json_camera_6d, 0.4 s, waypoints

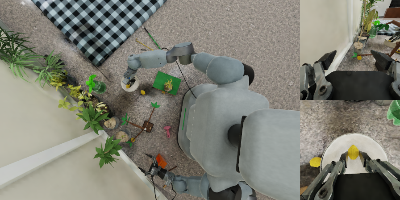R -189 -124 1217, -27 47 84, -83 -55 5, 35. L -62 431 997, -87 -39 31, 43 -90 7, 101. Camera 1251, -1 -6 -100
{"right": {"position": [-0.189, -0.124, 1.217], "rotation": [-0.483, 0.689, -0.541, -0.835, -0.549, 0.046], "gripper": 0.035}, "left": {"position": [-0.062, 0.431, 0.997], "rotation": [-0.249, -0.195, -0.949, 0.432, -0.899, 0.071], "gripper": 0.101}}

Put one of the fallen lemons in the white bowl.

{"right": {"position": [-0.189, -0.124, 1.231], "rotation": [-0.484, 0.688, -0.540, -0.833, -0.551, 0.045], "gripper": 0.028}, "left": {"position": [-0.062, 0.431, 0.997], "rotation": [-0.249, -0.195, -0.949, 0.432, -0.899, 0.071], "gripper": 0.101}}
